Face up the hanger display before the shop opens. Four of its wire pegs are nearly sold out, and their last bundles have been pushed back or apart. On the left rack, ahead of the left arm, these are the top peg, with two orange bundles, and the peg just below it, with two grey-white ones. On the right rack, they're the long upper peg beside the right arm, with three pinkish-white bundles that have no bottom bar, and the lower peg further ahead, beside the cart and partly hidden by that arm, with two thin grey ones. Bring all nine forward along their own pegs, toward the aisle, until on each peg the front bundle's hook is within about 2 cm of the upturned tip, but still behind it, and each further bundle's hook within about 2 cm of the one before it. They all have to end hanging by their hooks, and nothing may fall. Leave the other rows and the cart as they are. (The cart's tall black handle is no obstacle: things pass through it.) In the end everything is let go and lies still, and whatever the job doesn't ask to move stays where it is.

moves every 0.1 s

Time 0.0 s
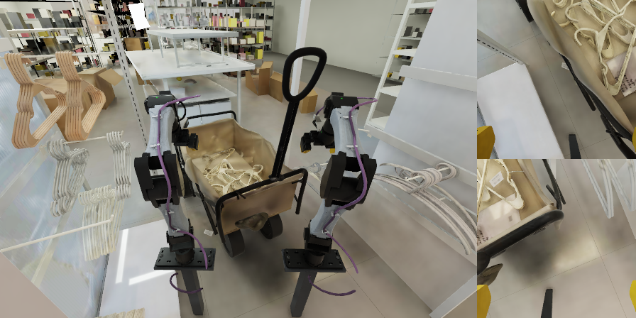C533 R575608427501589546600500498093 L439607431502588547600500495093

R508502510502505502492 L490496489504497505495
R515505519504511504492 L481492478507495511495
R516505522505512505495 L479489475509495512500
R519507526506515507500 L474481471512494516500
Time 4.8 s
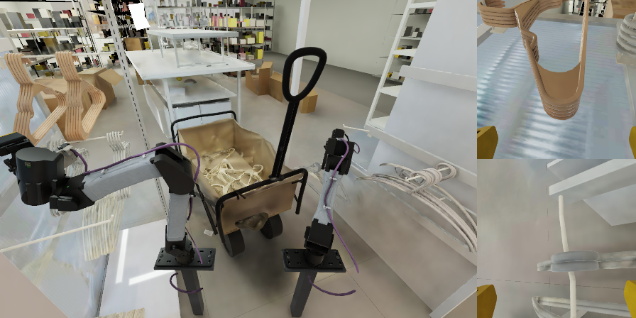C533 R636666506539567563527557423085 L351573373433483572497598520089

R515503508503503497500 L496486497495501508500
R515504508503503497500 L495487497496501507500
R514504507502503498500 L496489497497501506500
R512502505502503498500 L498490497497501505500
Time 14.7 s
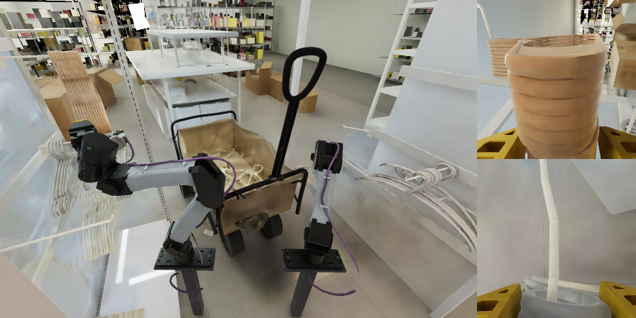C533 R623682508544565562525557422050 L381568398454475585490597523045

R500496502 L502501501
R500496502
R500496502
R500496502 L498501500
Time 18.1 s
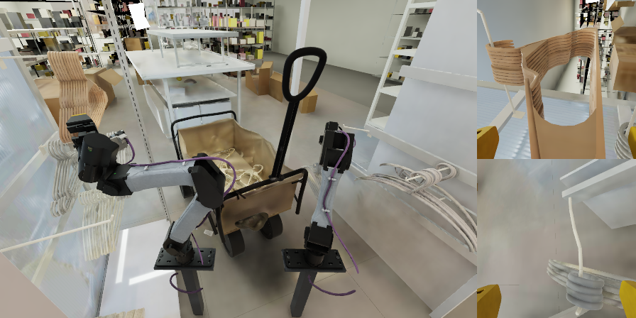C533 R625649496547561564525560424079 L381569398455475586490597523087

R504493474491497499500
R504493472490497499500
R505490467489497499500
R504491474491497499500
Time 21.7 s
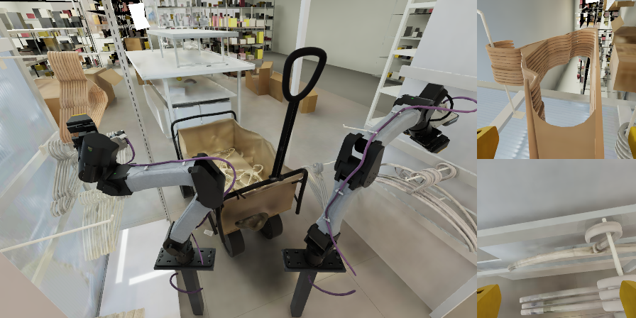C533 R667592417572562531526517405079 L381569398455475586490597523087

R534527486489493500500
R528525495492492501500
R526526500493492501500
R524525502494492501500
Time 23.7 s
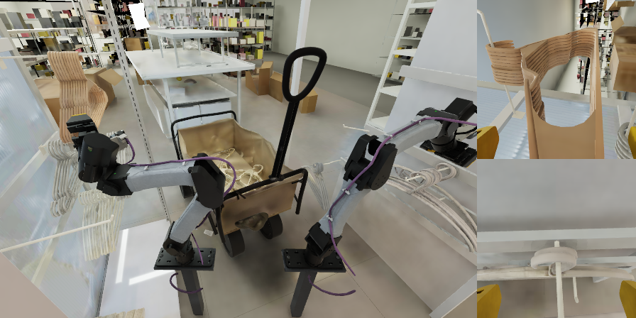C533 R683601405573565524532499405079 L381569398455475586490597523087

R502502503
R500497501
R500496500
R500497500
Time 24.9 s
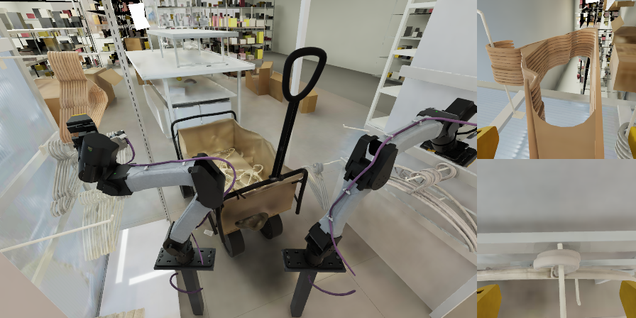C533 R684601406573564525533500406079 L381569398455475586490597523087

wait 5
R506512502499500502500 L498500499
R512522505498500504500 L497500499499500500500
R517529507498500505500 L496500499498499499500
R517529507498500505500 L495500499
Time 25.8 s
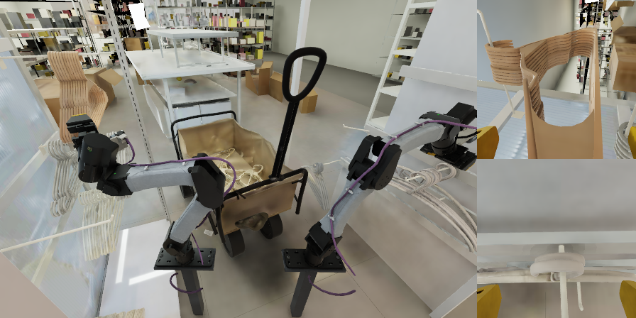C533 R687606407571567524533500406079 L381569399455475586491597523087

R513523506499500504500 L495500499
R508510504 L496497499
R506505503500500501500 L497496499
R506505503 L496496499
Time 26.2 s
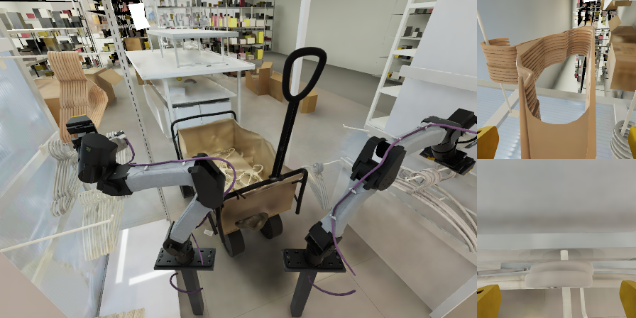C533 R690612408568569523533500406079 L380570399454477586492597522087

R507508503 L496496499
R505512503499500503500 L496496499
R506512503 L497497499498499501500
R505511503 L498499499
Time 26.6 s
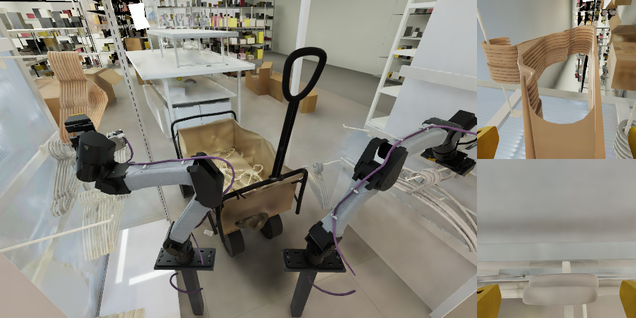C533 R693614409567570523533499406079 L380569399454477586491597521087

R503511502499500503500
R502509502 L498502500
R501508501 L499502500
R498507500
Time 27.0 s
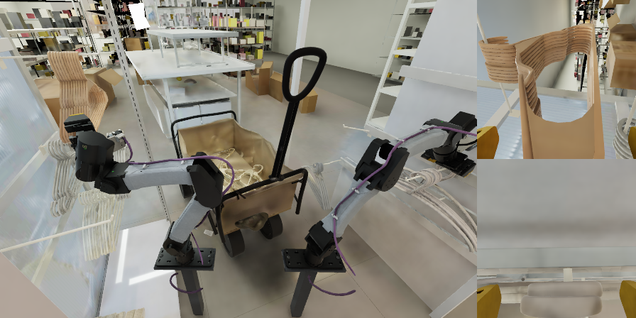C533 R694615410567570523533499406079 L379569399454478586491597520087

R498505500
R498506500
R498506500
R498506500
R498506500
R498504500
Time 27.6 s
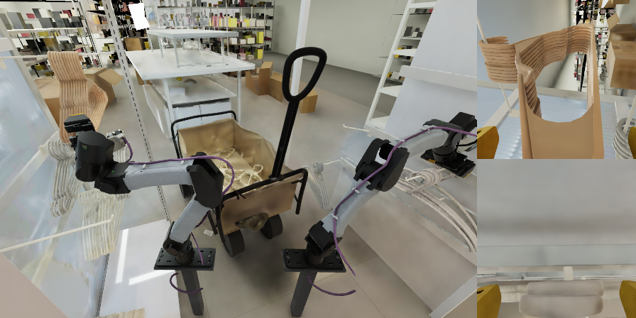C533 R694616410566571523533499406079 L379569399454478586491597520087

R499502500
hold
hold
hold
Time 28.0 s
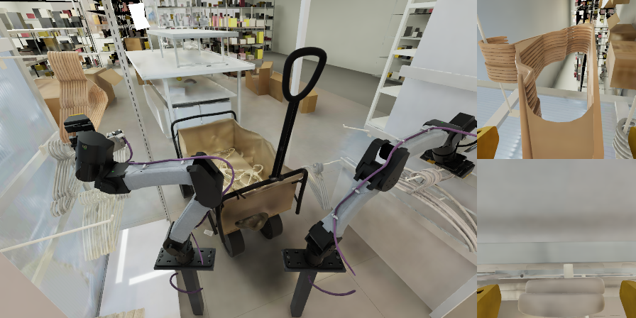C533 R693617409566572522533499406079 L379569399454478586491598520087

hold
hold
R500499500500500500462 L500499500500500500460
R500499500500500500462 L500499500500500500460
R500499500500500500479 L500499500500500500460
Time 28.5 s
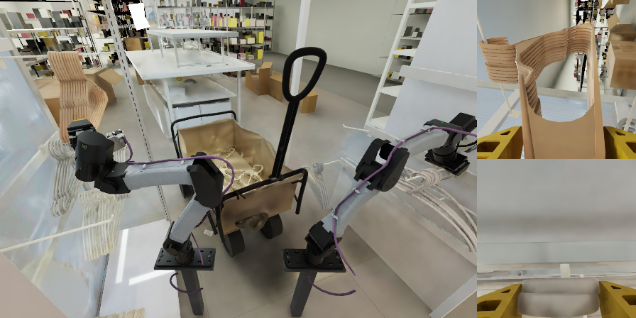C533 R693617409566572522532499405047 L379569399454478586491598520050

R500500501501499500494 L500500500500500500479
R500499501501499500494 L500500500500500500481
R500499502501499500495 L500500500500500500481
R499499502501499500505 L500500500500500500482
R500499502
hold
R500499502
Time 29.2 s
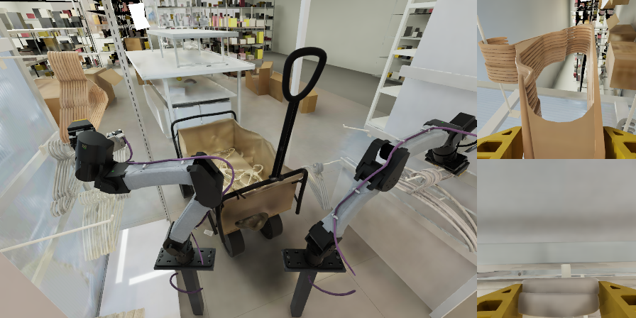C533 R693617409566572522533499405046 L379569399454478586491598520049

hold
hold
R498497500 L501494501503500501490
R497493499 L502487502505500502490
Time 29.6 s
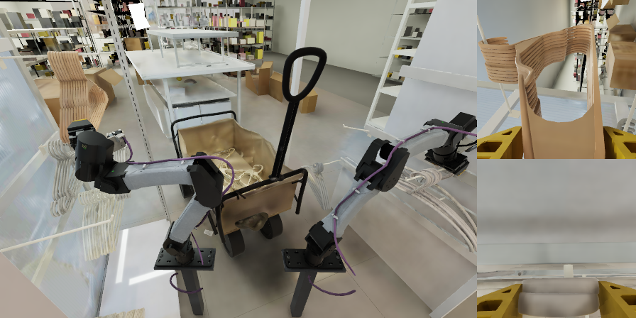C533 R693616409565572523533500406046 L379569399454478586491598520049

R487492495 L505488503505500502490
R478493491 L508488503504500502490
R465493486 L512488504504499503490
R454492482 L516488505504499503490
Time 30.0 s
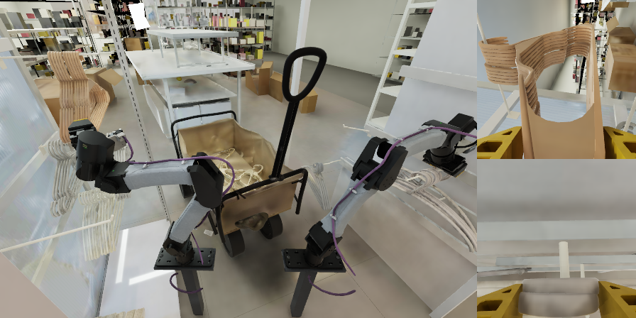C533 R688617407565573523533500406046 L380569400455478587493598521049

R459490484 L517489504504499504490
R460489485 L517490503504498504490
R461489486500501496500 L514492502504497504490
R463489487500501496500 L511493502503497503490
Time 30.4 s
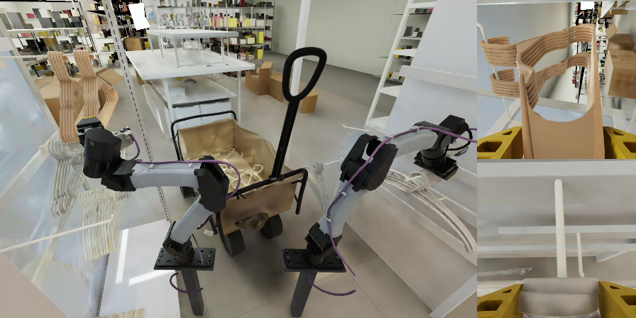C533 R676617402564574523533500406046 L386568402458478588494598521049

R464489487500501497500 L510492500504496504490
R469489490500501497500 L508492499504495504490
R472489491500501496500 L507492499504495504490
R475488491500501496500 L506492499504495504490
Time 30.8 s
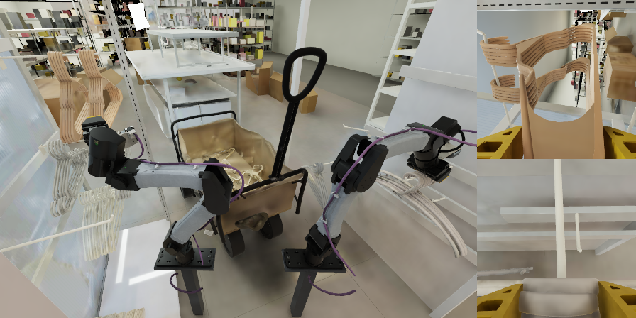C533 R669616399563574523533500406046 L388568403459478589494598521049

R478488493500501496500 L504492499504495504490
R481489494500502496500 L503493498504494504490
R484489494500502496500 L502493498504495504490
R486491495500502496500 L503495497503495504490
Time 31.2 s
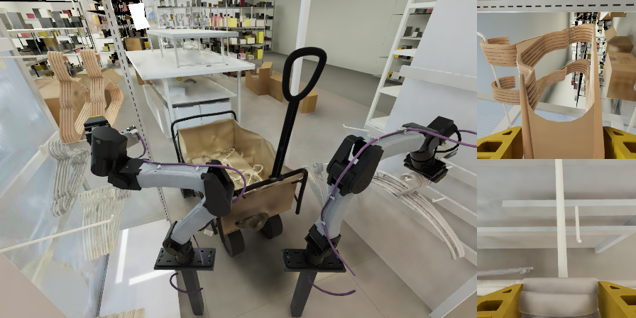C533 R665616399563574523534500406046 L389568403458478588495598521049

R487493495500502496500 L504498497503495504490
R487495495500502496500 L505500498502495504490
R487496495500502497500 L505502498502496503490
R489495496500502497500 L503501499502496503490
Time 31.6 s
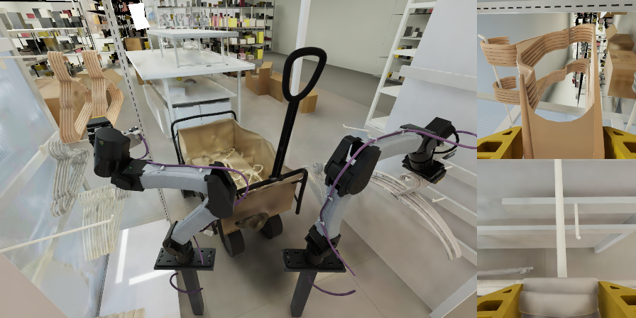C533 R664616398564573523533500406046 L391569403457478588493598521049

R490494496500502497500 L501500499502497503490
R491494497500502497500 L500500500502497502490
R491494497500502497500 L500499500502497502490
R491494497 L500499500502497502490
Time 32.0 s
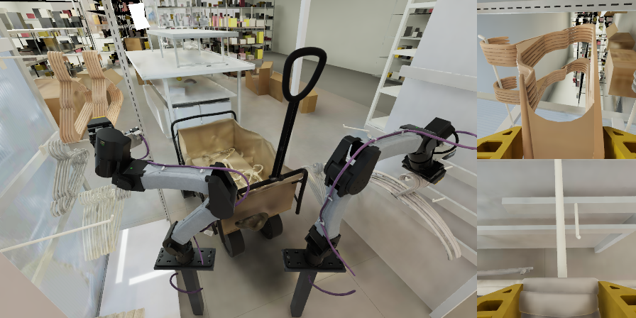C533 R664616398564573523533500406046 L391569403457478587493597521049

R491494497500502497500 L500499500502497502490
R492494497 L499499499502498502490
R496495498 L499499499501498502490
R499496498 L499498498
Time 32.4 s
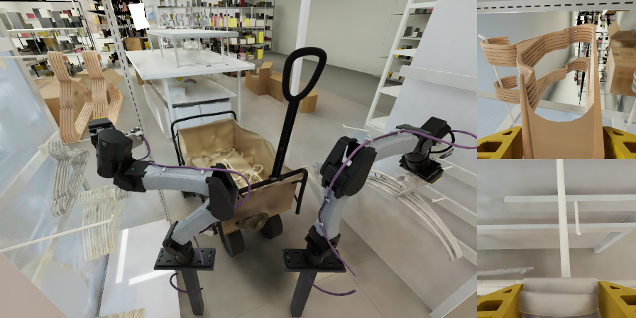C533 R661616398565572523533500406046 L391569403456477587492597522049

R501498498 L499498499
R501498499 L499498499
R501498499 L500498499
R501498499 L500497499
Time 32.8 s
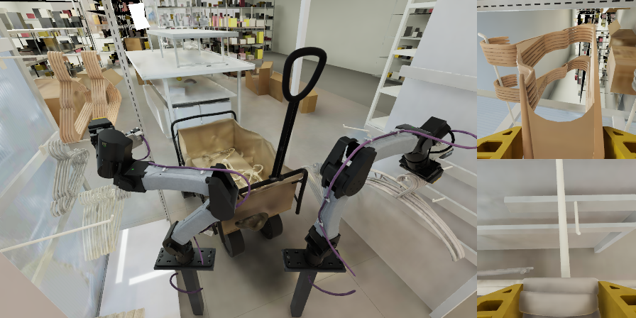C533 R661615398566572523532500405046 L391569403455477586491597522049

R501498499 L501497500
R501498499 L501497500
R501498499 L501498499
R501499499 L501498500
L501498500
L501498500
L501498500
L501498500
L501498500
L501498500
L501498500
L501498500
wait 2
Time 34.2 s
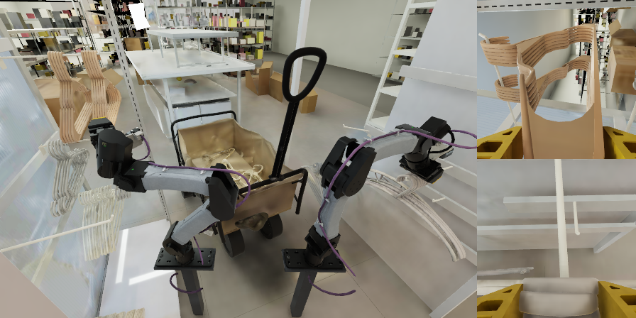C533 R661615397566572522532500405045 L391569403455476586491597522049

R501499500500500500530 L500499500501500500540
R501499500500499500530 L500499500501500500540
R501500500500499500518 L500501500500501499527
L498508502499502495500
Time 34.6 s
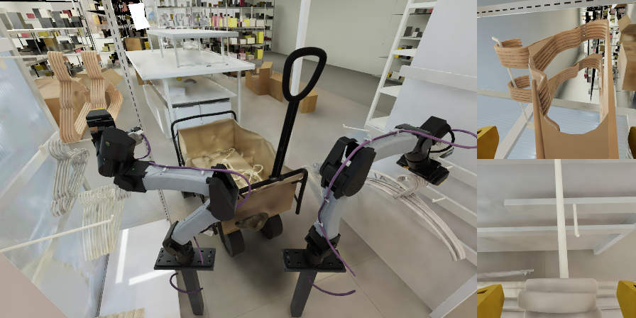C533 R661615397567571523532500405075 L392566402455472585484596524087

L497511503498502493500
R499502501 L497511502498502493500
R497487500 L486511498498502493500
R495472500 L476509495498502494500
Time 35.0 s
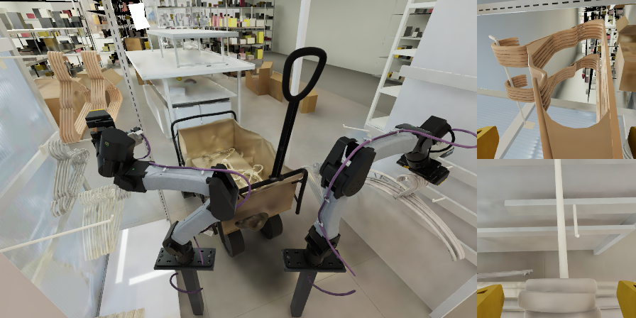C533 R661612397567570523532500405075 L391567402455473585487596523087

R489460497 L471506491498502497500
R483462495 L468502490
R483486495498500506500 L483496493498502502500
R474498492497500507500 L489491494498503504500
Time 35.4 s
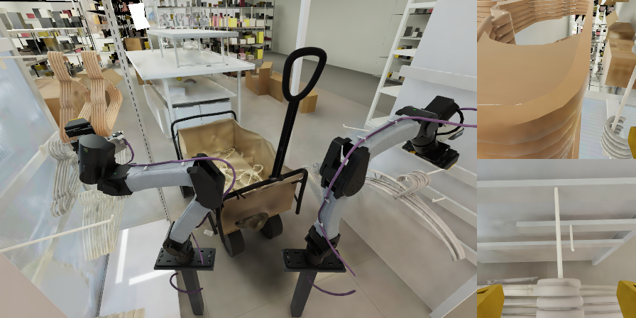C533 R659597397572565525532500405075 L378573399451479584496597522087

R469502490497500507500 L493486494498503506500
R465496489498500504500 L488489493498502505500
R471496491499500503500 L491495495499502503500
R475501492498500503500 L494496496499502503500
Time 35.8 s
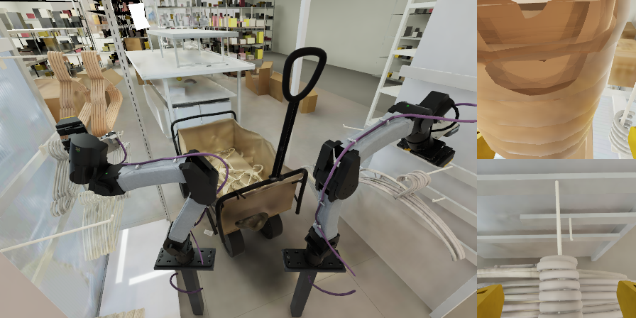C533 R651592394572565525533501406075 L374571397452478585494597522087

R480508493498500505500 L495494496499502504500
R482511494497500506500 L493495496498502503500
R483509494498501505500 L493495496498502503500
R484507495498501505500 L496495497498502503500
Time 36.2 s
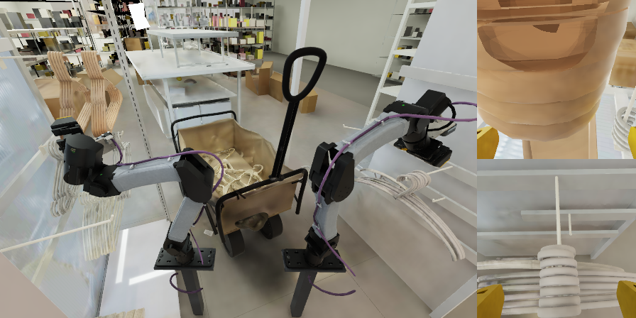C533 R647591392572565526533500406075 L371570396453478585493597522087

R485507495498501504500 L497496497499502502500
R486507495498501505500 L497496497
R487507495498501504500 L495496496
R487507495498501504500 L495496496
